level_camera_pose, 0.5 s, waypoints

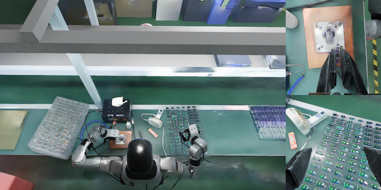R 290 1025 325, -28 60 75, 94 0 35, 82. L -182 1097 285, 47 88 -7, -9 -3 -100, 5. Camera 1186, 1 87 50, 100 -1 0
R572756331472560575594500535082 L455774321547588493491497400005

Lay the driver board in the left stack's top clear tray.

R572756331471560575593500536082 L437769327537592514540499408000
